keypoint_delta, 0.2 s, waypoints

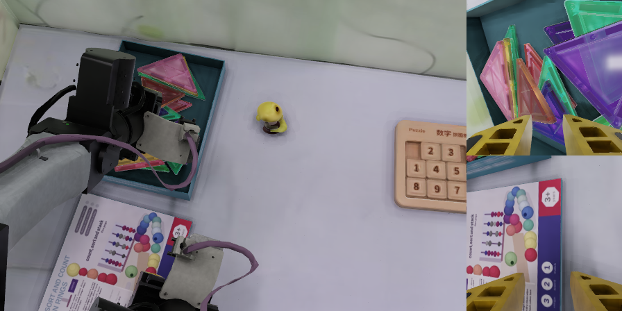R -82 758 108, -16 82 55, 92 32 -22, 33. L -125 773 360, 21 80 56, -29 59 -75, 23. Camera 817, 0 94 35, 100 0 0

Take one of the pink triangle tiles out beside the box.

R500500500496498501504501499 L500503501502496505499501498
